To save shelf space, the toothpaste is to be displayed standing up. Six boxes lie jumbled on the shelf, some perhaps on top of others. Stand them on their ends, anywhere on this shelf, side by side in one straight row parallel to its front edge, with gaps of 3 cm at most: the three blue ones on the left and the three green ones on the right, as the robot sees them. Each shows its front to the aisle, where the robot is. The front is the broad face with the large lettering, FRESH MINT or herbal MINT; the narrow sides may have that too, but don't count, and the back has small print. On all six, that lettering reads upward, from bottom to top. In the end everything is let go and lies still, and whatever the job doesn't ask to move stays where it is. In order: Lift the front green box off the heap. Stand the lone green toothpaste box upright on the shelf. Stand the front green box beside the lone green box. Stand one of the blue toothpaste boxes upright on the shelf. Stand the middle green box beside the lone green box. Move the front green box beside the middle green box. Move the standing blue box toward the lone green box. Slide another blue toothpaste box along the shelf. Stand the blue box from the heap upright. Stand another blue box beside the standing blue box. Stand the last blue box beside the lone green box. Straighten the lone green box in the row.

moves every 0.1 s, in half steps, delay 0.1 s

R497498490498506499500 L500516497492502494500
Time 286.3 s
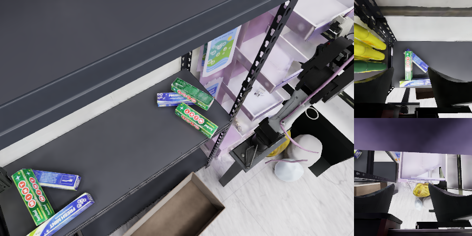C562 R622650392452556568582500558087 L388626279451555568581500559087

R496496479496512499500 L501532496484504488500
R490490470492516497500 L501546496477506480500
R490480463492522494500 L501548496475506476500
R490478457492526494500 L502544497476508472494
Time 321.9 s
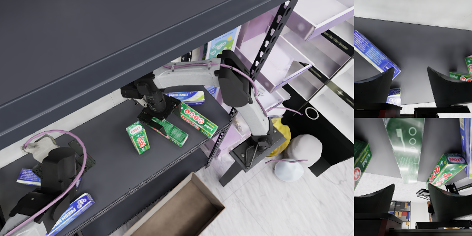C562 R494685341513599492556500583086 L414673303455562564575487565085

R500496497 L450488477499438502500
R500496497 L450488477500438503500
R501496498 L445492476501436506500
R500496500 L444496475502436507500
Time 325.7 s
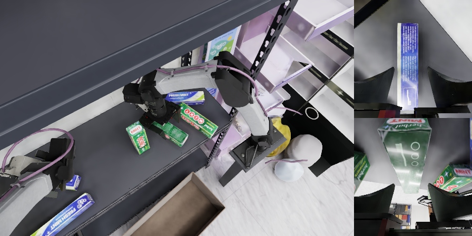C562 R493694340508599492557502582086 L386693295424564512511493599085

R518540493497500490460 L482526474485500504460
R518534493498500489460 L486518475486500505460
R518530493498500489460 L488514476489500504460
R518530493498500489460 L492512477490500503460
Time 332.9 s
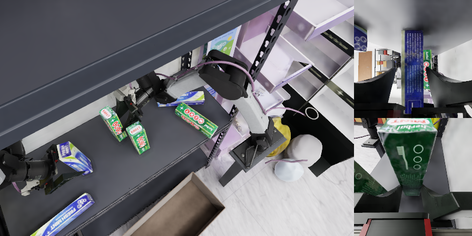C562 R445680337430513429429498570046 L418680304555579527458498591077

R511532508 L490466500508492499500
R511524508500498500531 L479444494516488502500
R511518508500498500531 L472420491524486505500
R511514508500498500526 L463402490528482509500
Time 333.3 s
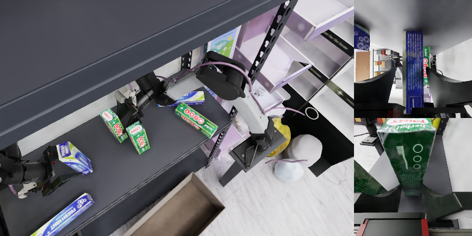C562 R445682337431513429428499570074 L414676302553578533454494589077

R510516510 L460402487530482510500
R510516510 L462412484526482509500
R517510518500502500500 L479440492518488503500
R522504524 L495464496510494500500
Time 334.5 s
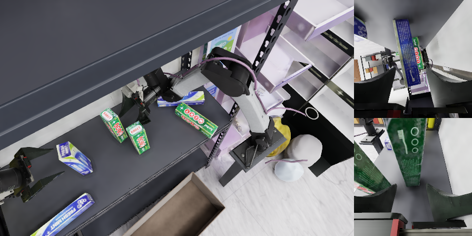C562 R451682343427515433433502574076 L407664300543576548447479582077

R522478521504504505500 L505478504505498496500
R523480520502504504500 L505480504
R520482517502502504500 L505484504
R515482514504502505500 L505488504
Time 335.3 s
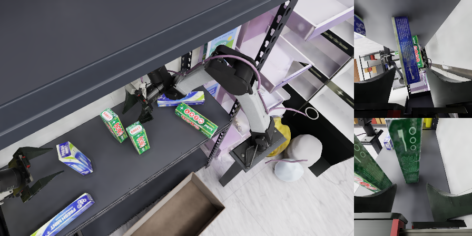C562 R453682345426515435434502575076 L407662300543575549446478581077

R511482508502500507500 L503490502
R511482508 L503492502
R511484508 L503492502
R511484508 L500492503
R510484507 L500494503
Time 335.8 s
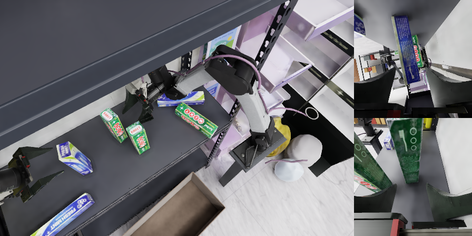C562 R453681346425514435435501576076 L407662300543575550446478581077

R509486504 L500494503
R508486503 L500494503
R506486505 L500494503
R506486505 L500494503
R506486505 L500494503
R506486505 L500494503
R506486505 L500496503
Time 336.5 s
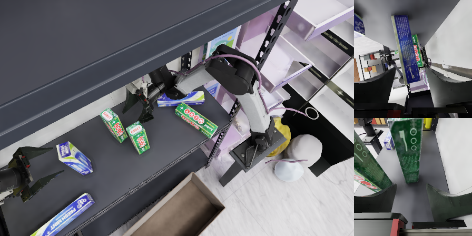C562 R454681346425514435434501576076 L407662300544575550446478581077

R505488504 L499496502
R503494502 L499496502
L499496502
L499496502
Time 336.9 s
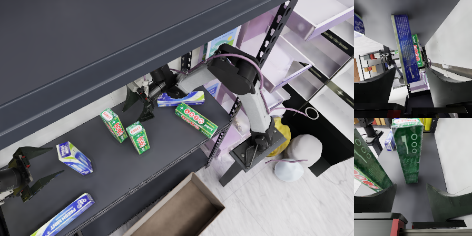C562 R454679346425513435434500575076 L407662300544575550446478581077

L499496502
L499496502
R494514501501504488500 L495498494503504512500
R490528500502508477500 L491502486505506524500
R481534506507512470500 L488506473505510536500
R466524512514514471500 L486516465505514546500
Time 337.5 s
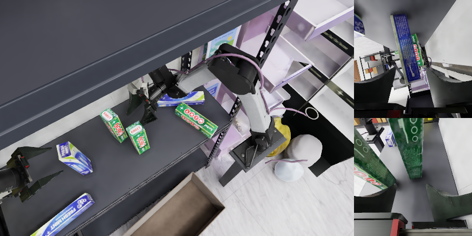C562 R457686346427523436437514577076 L407659299540576552448471581077

R465518516517516470506 L488530459502516551500
R467518518520516467506 L492540454500518553500
R474516525519518464508 L492544454498518553500
R477510530519520464505 L496542455496520555500
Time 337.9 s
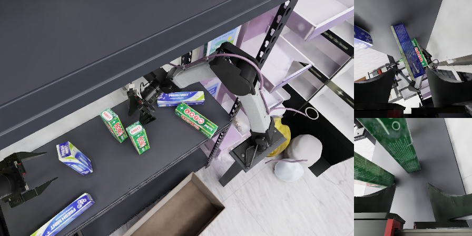C562 R456688348430542442448525582083 L405659293524580555462456581077

R484510531520522463500 L501542456495522556500
R492510531519524462500 L500542457497522558500
R500512527517526460500 L498542459495520556500
R505512526517526460500 L496542459495520556500
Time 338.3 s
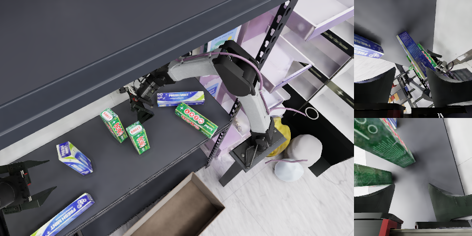C562 R458687352436561453463529588085 L406660288509582557483445582077

R513512522517528458500 L494542461495520556500
R516510522517530458500 L494542461495520556500
R522508517518532459500 L495540466495520556500
R528504513518534459500 L496538469495518556500
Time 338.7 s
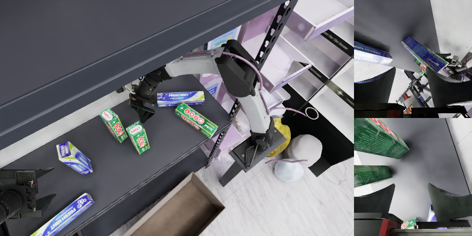C562 R464688355447577465482530594085 L408661283495580560506440580077

R535496504521536458500 L496538475492518557500
R536482499522536461500 L495540476492518557500
R544468495524538465500 L495538484495518556500
R548456493526538469500 L495538484495518556500
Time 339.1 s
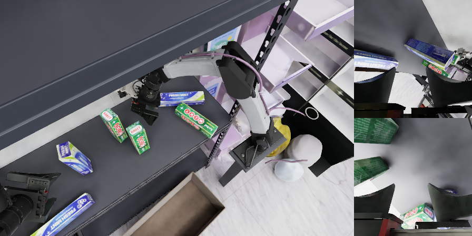C562 R474690353465591477503526597085 L411662281483574565530441575077

R556450492524538471500 L494536488496516555500
R563456490523538472500 L493536490495512554500
R557470490520532477500 L490534490492508547500
R567478488517530478500 L489532492493506542500
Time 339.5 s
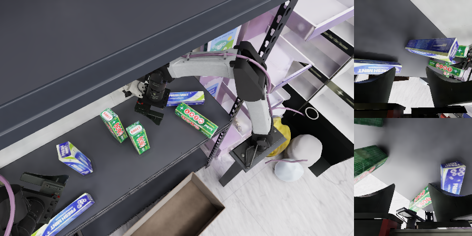C562 R484682351476597490522515596085 L414663281476568570550447569077

R576482485514530475500 L489528494496506542500
R580480483514530475500 L492528494496508542500
R557482488512524481500 L488528493494506535500
R559484492512524481500 L488528493494506535500
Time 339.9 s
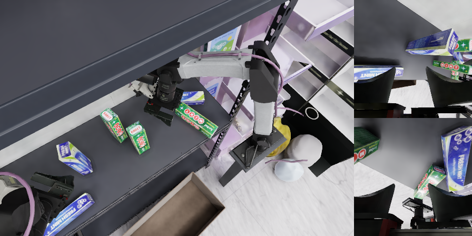C562 R497678348486599496535509593085 L416663282470562573561453564077

R569488492510524480500 L494528495495506536500
R586488489509526474500 L499528494496510539500
R562488494509522482500 L493528492494506535500
R561498506507524480500 L492526494496506539500
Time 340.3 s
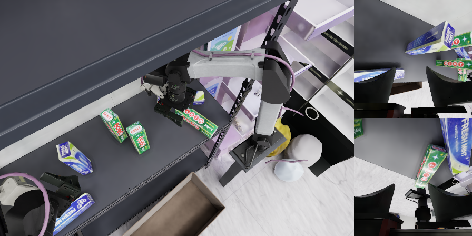C562 R508675345497600498545504589085 L418664283468557576570460559077

R571508516505526476500 L498526496499508542500
R577512518505526474500 L496528495496508542500
R562532527504526475500 L495528494496506545500
R547546530503522480500 L495526496496506545500
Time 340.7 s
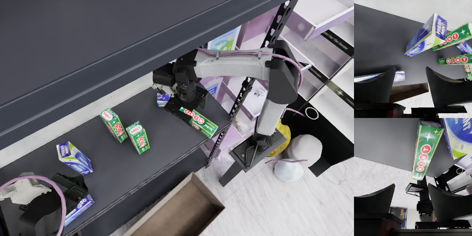C562 R519677347506600497555499583085 L421664284467549581579467552077

R541554528501518478500 L495528494495506544500
R528544523503512482500 L489530492491502538500
R516532515504508485500 L494532498494504545500
R510524510502504487500 L502532504497508550500
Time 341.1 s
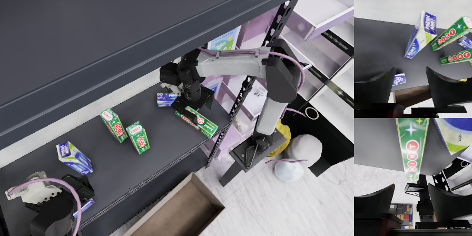C562 R523682350511599495561497579085 L423663286465541584585476547077

R507520508504504488500 L495536496494506545500
R507518508504502488500 L484536495489502542500
R507518508504502488500 L480532503490500533500
R507518508504502488500 L484534505490500530500
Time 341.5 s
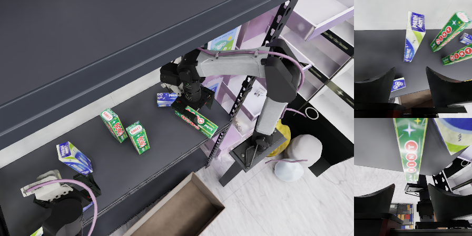C562 R523682350511599495561497579085 L425664288464534587590487542077

R507518508503502490500 L483538502488500529500
R507518508503502490500 L484538501490500527500
R506514505503502490500 L483536502491500526500
R505512506503502492500 L483536500489498524500
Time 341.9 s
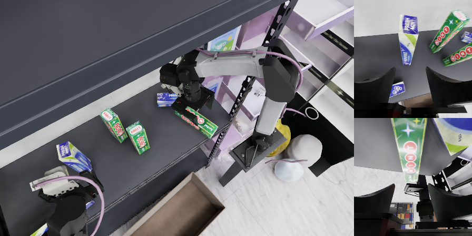C562 R524683350513599495561496579085 L426665291465531588592493539077

R504512505503502492500 L482536494489496522500
R504510505503502492500 L480534490490496517500
R504510505503502492500 L478530489491494516500
R505510504500502493500 L480530487492494514500
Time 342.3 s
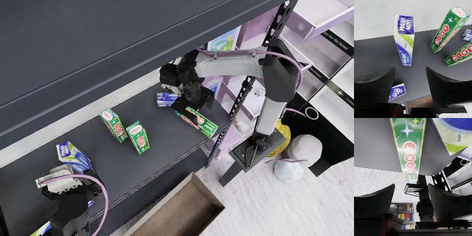C562 R524683350513599496562495579085 L426666292465531588593497538077

R505510504500502493500 L481528488493494512500
R505510504500502493500 L481530488492494511500
R503510502500502493500 L481530488492494511500
R503510502500502493500 L481528488492494511500
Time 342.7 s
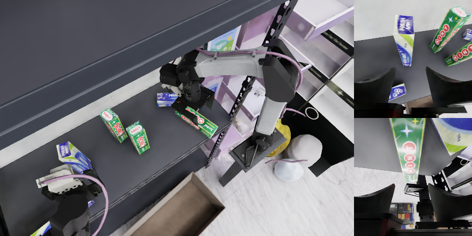C562 R524683350513599495562495579085 L426666292465531589593497537077

R502508504502502494500 L481528488492494511500
R502506504 L481528488492494511500
R502506504 L481528488492494511500
R502506504 L481528488492494511500
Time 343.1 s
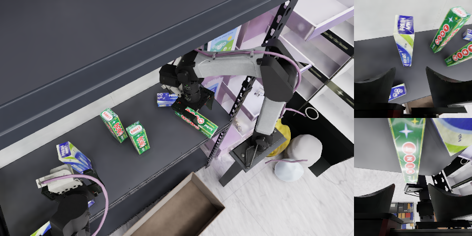C562 R524683350514599495562495578085 L426666292465531588593498538077

R502504504 L483524490493494510500
R502504504 L488514493497494508500
R500504503 L492506497499496504500
L494504498
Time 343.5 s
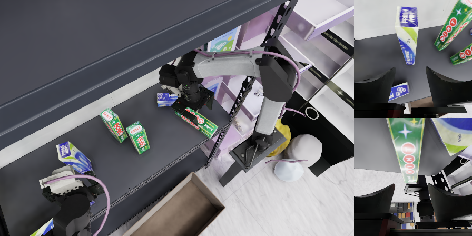C562 R524684350515599496562494578085 L424669291462532587592502540077

L497502498
hold
hold
hold
hold
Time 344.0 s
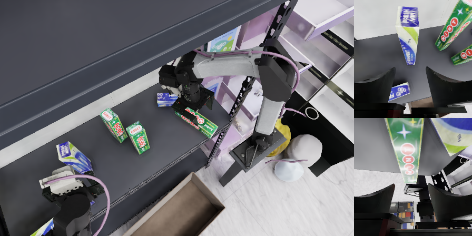C562 R524684350516599496562493578085 L424669291462532587592502540077

hold
hold
hold
hold
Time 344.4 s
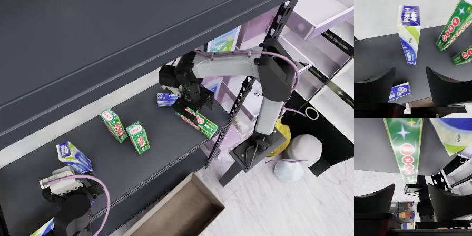C562 R524684351516599496562493578085 L424669290461532586591503540077

hold
R498522499
R500548497
R508560493
R520560490496500492500
R516548492496500495500
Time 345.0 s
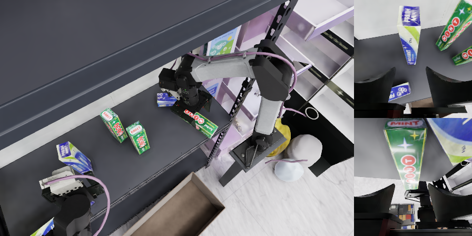C562 R523692351514599497563493578085 L424669290461532586591503540077

R514542491
R514534491
R514528491
R513518492498500496460
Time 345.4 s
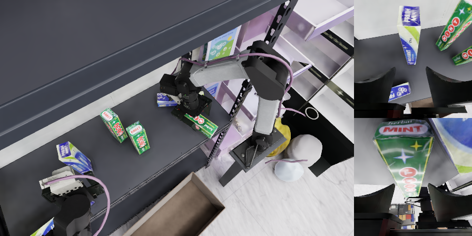C562 R524698351515599497563493578085 L424669290461532586591503540077

R510512493498500496460
R510508493497500498460
R509508494500498497460
R509508494500498497460
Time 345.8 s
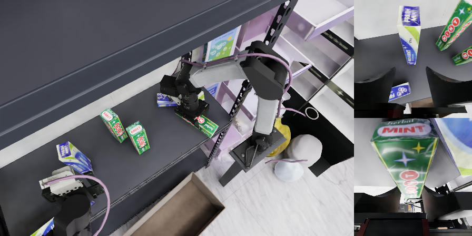C562 R524698351515599497563493577047 L424669290461532586591503540077

R511508496500498497460
R511508496500498497460
R505496496
R500484500
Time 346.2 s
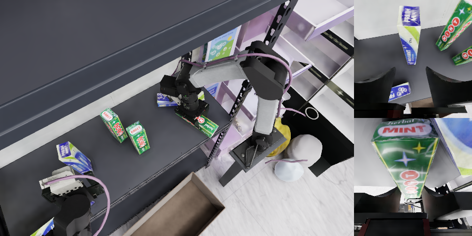C562 R524698351515599497563493577047 L424669290461532586591503540077

R484466505499498502490
R468446513502498507490
R432430527507498520490
R414422535513498530490
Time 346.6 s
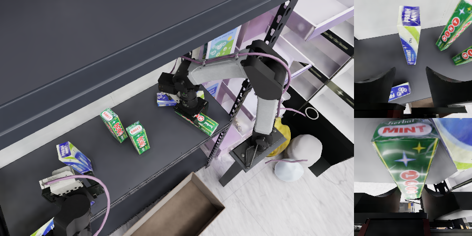C562 R521692352515599497563493577047 L424669290461532586591503540077

R418434533512498531490
R440452523509498524490
R463470512505498516490
R469474512505498514490
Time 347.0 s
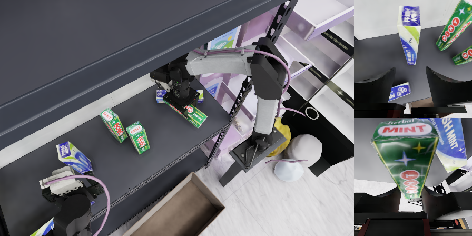C562 R510685356502600502564497577047 L424669290461532586591503540077

R470474510505498514490
R473476510505498514490
R473478510505498514490
R473476510505498514490
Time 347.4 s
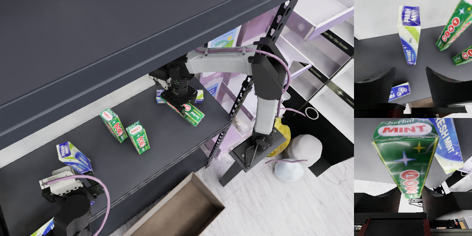C562 R508683357499600503564498577047 L424669290461532586591503540077

R470474510505498514490
R473476510505498514490
R478480506504498511490
R484484505504498508490
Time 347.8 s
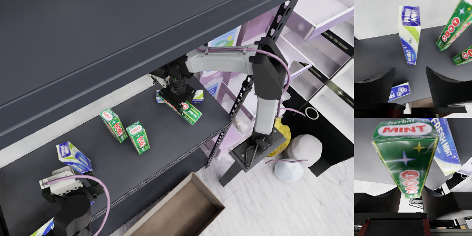C562 R506682358496600505564499577047 L424669290461532586591503540077

R485482504502498507490
R485482504502498507490
R486484505502498507490
R489486502502498507490
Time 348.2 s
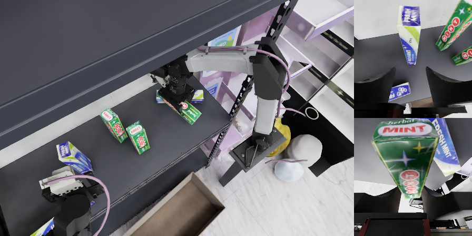C562 R505682359495600505564499577047 L424669290461532586591503540077

R490488503501498506490
R490488503
R490488503501498506490
R490488500501498506490
R490486500501498506490
R490488503501498506490
R490488503501498506490
R492488501
R490488500
R486484495510500513490
R483480490518504519490
R487476478527508528490
R498468469533512530490
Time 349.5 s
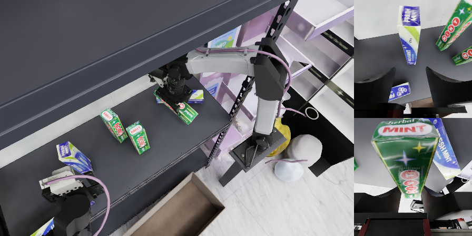C562 R502682358487598512564499577047 L424669290461532586591503540077

R500462473536514535490
R501464476538516536490
R506470479539518534490
R509472482539520534490
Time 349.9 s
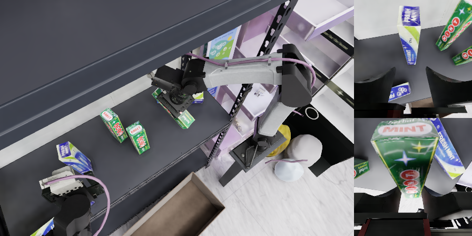C562 R499679351469590530567498574047 L424669290461532586591503540077

R509472484538522536490
R510470490538522539490
R510470493538522539490
R515472494540524540490
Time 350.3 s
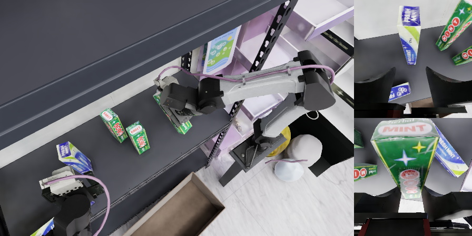C562 R499677346455576547571499570047 L424669290461532586591503540077

R516472495539524542490
R517472498539524542490
R520472500540524543490
R520472500540526543490
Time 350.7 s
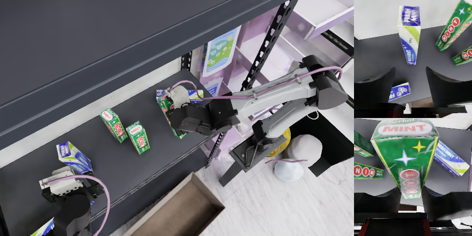C562 R498676341444556561575502566047 L424669290461532586591503540077

R523474500540526543490
R522474501541526546490
R516486499539526542490
R512504497539528534490
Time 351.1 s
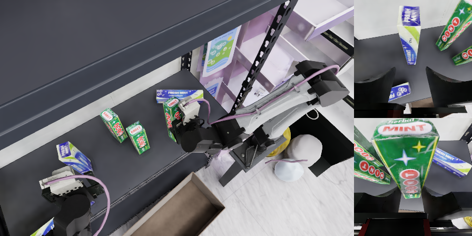C562 R497673336437531571577512562047 L424669290461532586591503540077

R490512500533524522490
R469510504525520514490
R483502512522516501490
R474492511516512495490
